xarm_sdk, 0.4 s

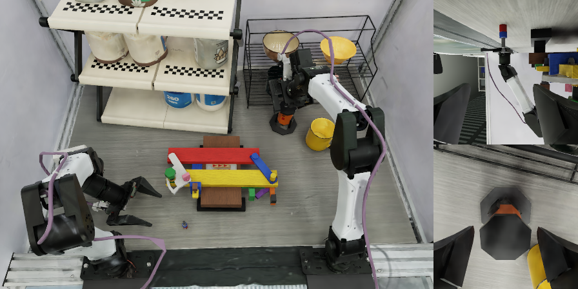R 491 -221 94, 49 11 -87, 23 -97 0, 80. L 132 212 98, -17 -68 -71, 97 -25 1, 80. Camera -193 21 953, 53 0 -85, -2 -100 -1
right.set_servo_cartesian([490.8, -220.9, 94.5, -180.0, -30.0, 13.2])
right.set_gripper_position(660)
left.set_servo_cartesian([131.7, 212.3, 98.3, 179.4, 44.6, 74.8])
left.set_gripper_position(657)

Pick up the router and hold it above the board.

right.set_servo_cartesian([489.7, -221.0, 93.1, -180.0, -29.8, 13.2])
right.set_gripper_position(628)
left.set_servo_cartesian([131.6, 212.3, 98.3, 179.3, 44.5, 74.6])
left.set_gripper_position(658)
